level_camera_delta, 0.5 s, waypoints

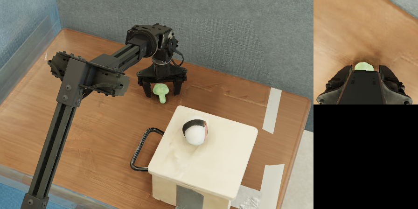R 12 782 712, 0 100 0, 99 0 11, 48. Camera 800, 0 76 65, 100 0 0

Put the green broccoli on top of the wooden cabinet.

R497503501499500501482
